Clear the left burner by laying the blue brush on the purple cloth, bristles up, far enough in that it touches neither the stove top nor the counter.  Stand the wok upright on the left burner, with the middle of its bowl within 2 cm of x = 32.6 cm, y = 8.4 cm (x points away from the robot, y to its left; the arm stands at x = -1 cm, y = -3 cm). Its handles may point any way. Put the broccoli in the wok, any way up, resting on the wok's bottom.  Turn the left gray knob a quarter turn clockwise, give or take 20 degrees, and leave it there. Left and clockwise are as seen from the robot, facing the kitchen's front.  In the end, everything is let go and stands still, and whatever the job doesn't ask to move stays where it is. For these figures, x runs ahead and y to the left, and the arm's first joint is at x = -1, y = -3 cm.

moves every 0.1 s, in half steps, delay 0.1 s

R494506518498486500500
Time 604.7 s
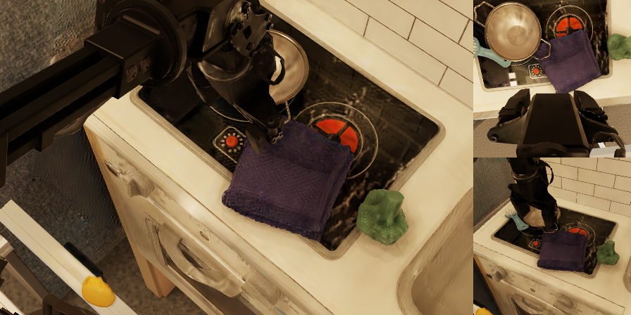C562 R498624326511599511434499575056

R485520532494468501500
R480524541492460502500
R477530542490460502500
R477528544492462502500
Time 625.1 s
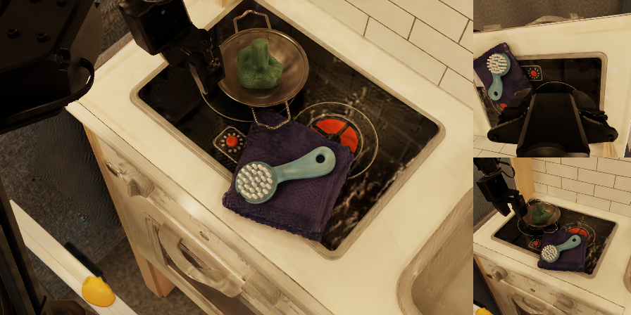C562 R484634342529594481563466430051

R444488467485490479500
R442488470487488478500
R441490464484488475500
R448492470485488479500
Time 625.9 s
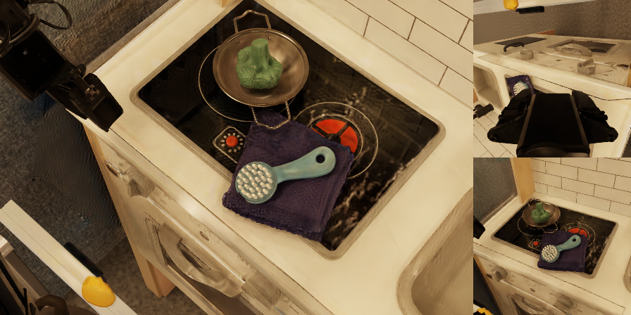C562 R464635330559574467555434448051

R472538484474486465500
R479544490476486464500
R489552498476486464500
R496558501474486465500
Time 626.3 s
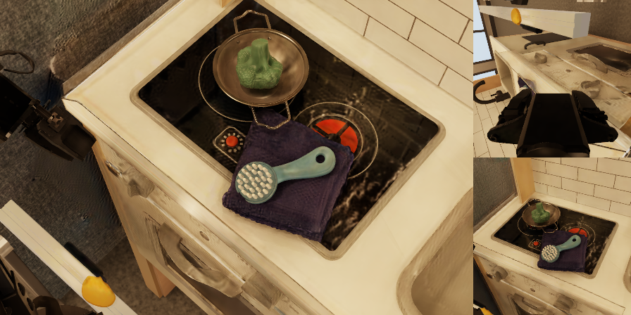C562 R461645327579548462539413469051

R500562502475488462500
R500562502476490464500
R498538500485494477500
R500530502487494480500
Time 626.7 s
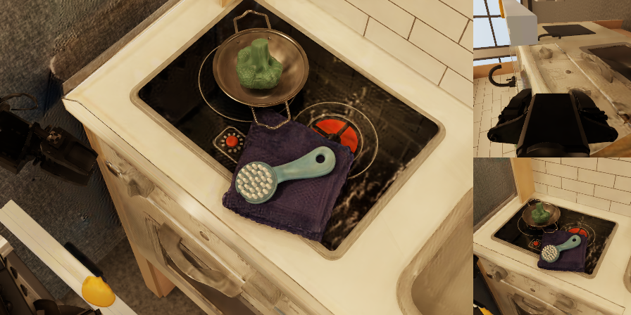C562 R461656327588527461523404484051

R503530505487492476500
R503536505487492476500
R502522502490494484500
R502514502493496487500
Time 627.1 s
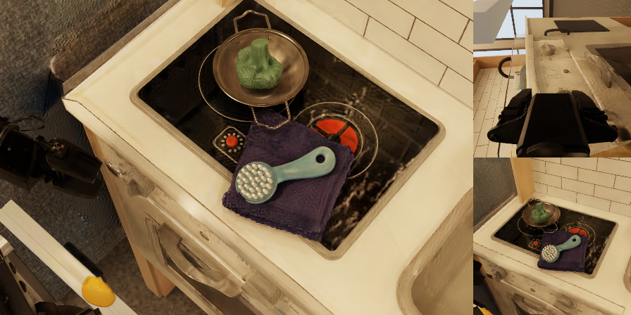C562 R462662328592515463513401493051

R501512506495496487500
R501514506495496487500
R503512503493498489500
R503512503493498489500
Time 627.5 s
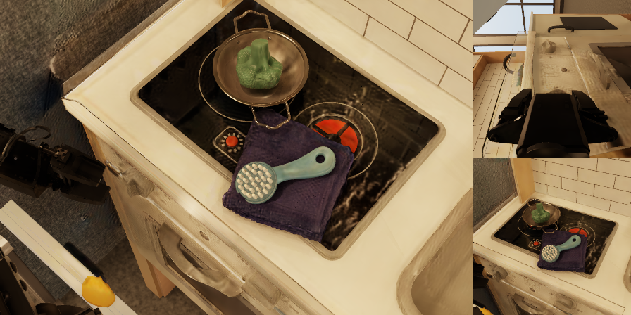C562 R462665329593507465506400496051

R503510503495496489500
R503510503495496489500
R500506502496498491500
hold
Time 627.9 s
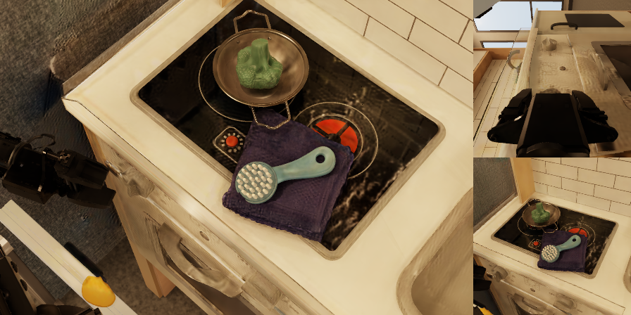C562 R463667329594502466502400499051

R498496502
R499494504
R499494504
R498496502
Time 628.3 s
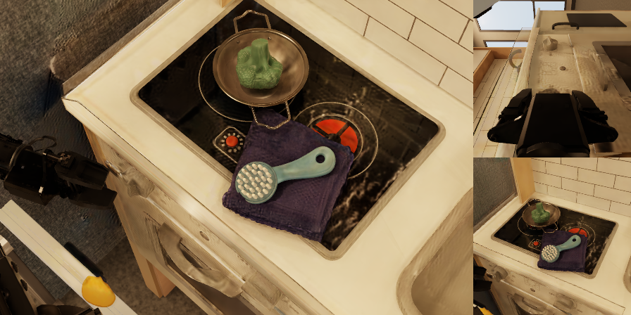C562 R463667329594501466501400500051

hold
hold
hold
R514500499
R526500496
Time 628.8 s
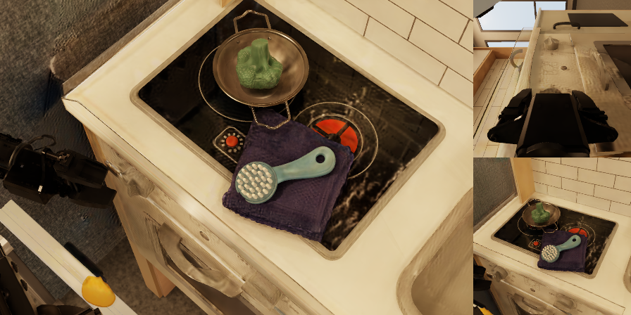C562 R463666330595500468500400499051

R526500496
R524500497
R522502497
R520502498
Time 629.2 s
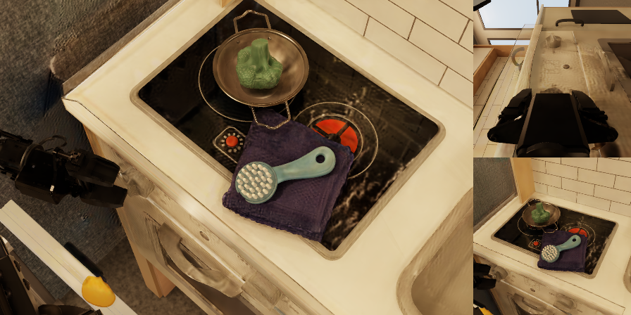C562 R467666329595498467498400501051

R518502498
R518502498
R512500499
R508500500503500503479
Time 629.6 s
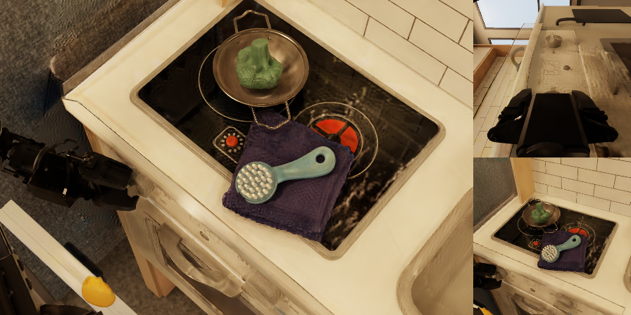C562 R470667328594497467498400502047

R504502501503500505479
R500500502505500505487
R500500502503500503492
R502500502503502503492
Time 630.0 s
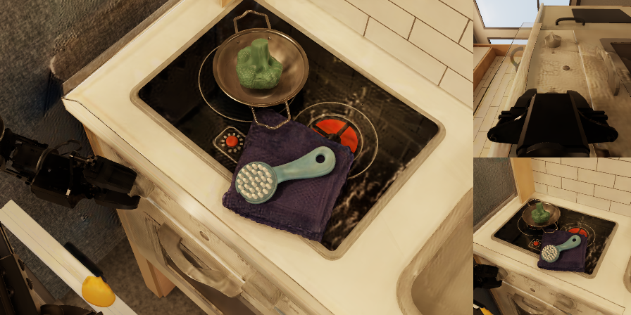C562 R470667329595498468499400501039

R500500502503502503492
R500500502513500513490
R500502502524500525490
R500502502527500529490
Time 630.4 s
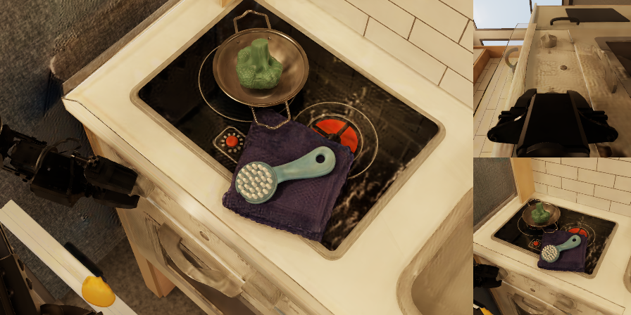C562 R470667328594513468510401491039

R500502502527502529490
R498502502527500529490
R500502502527500529490
R501502504527500529490
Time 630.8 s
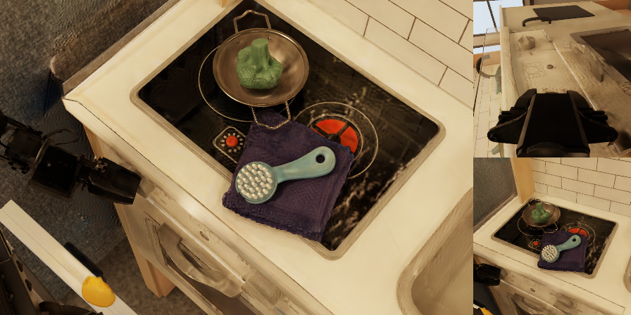C562 R470668329589537473530408473039

R501502504527502529490
R501504504527500531490
R499504504527500531490
R499504504527502529490
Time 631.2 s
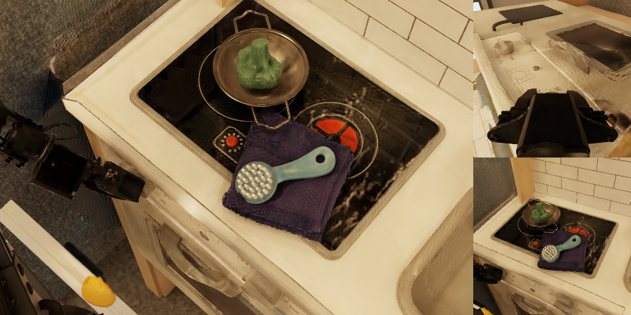C562 R470668329580557481546421459039

R501504504527502529490
R501504504527500531490
R501504504527500529490
R503502503526502527490
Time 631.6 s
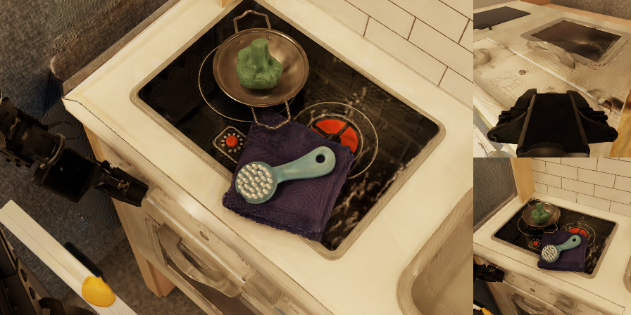C562 R470668329567574494561441446039

R503502503525502529490
R502502502525502529490
R504502501525502527490
R504504501523502528490
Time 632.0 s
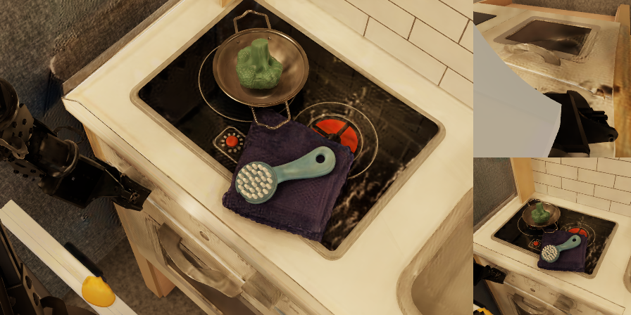C562 R470669329550586510570466437039

R506502501523502528490
R504502501525502527490
R507502503523502528490
R507502503511502514490
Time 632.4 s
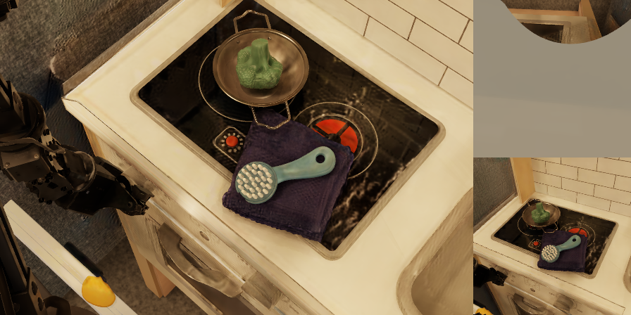C562 R469669330531591527575495434039

R509502502
R507502503
R507502503
R507502505
R507502505
R505502503
R505502503
R505502503
R505502503
R505502503
R505502503
R505502503
R502502502
R502500498500500500490
R502500498500500500518
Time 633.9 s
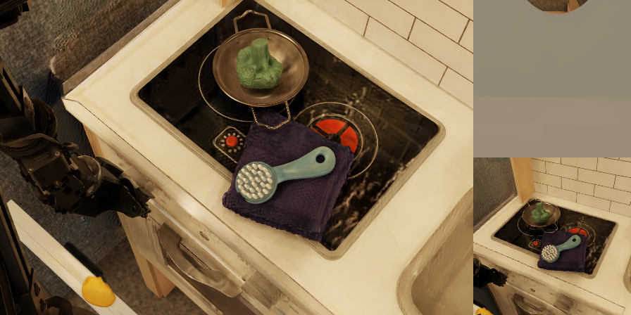C562 R469669330529592528575497434041

R502500500500500498518
R502502500500500498513
hold
hold
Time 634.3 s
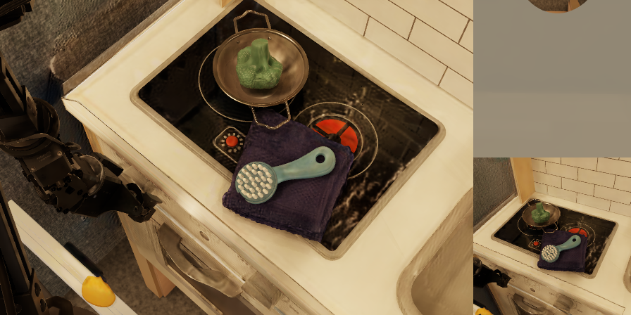C562 R470669330529592528574496433055

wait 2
R490480494
R485458487
R474434492
R468422493
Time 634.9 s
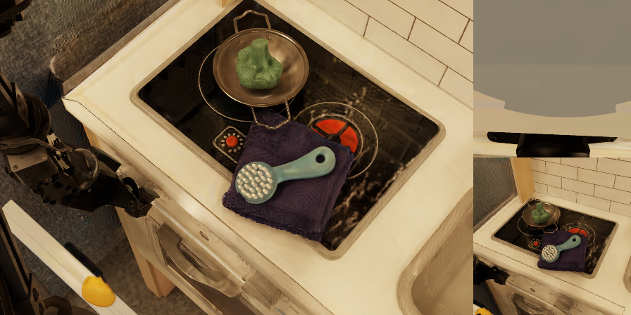C562 R469663328532591526574493433055

R467426499505498505500
R474434504507498503500
R486462501
R493484504
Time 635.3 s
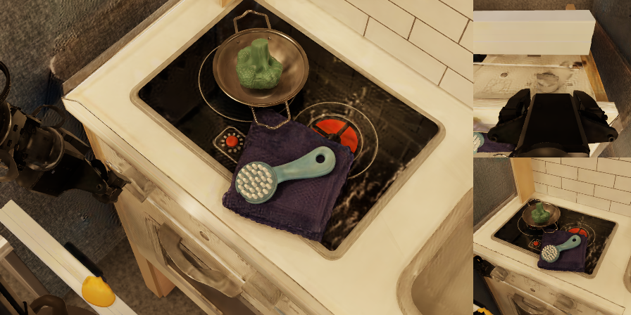C562 R463651328528592528575497434055

hold
hold
hold
hold
hold
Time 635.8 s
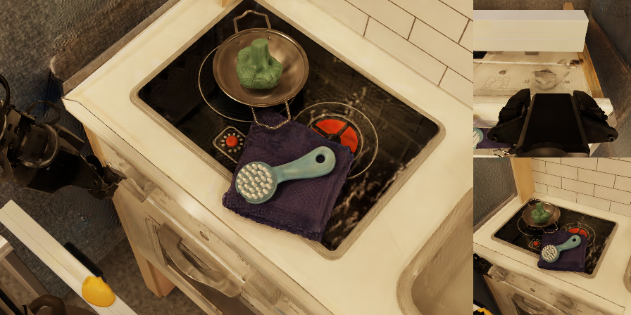C562 R463651328528592528575497434055

hold
hold
hold
hold
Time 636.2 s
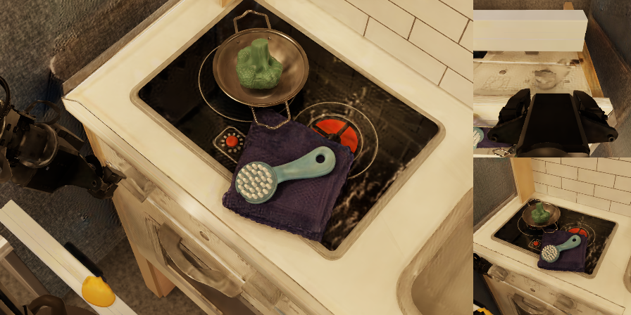C562 R463651328528592528575497434055

hold
hold
hold
hold
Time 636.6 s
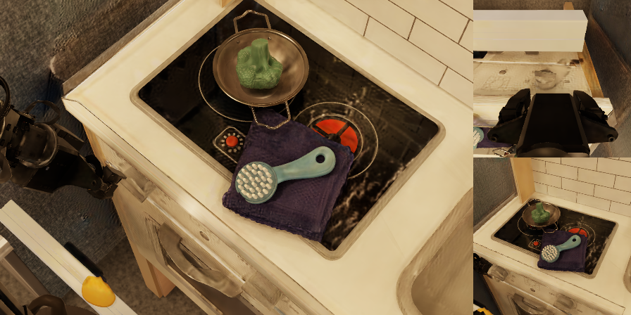C562 R463651328528592528575497434055

hold
hold
hold
hold
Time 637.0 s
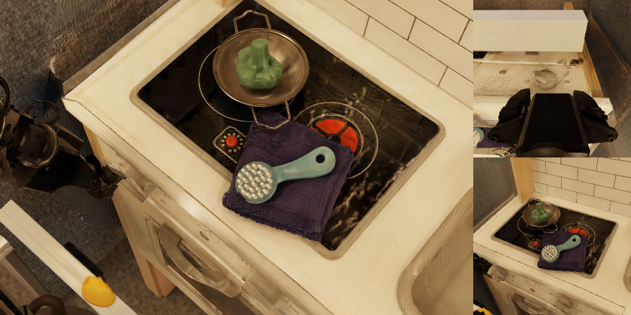C562 R463651328528592528575497434055

done
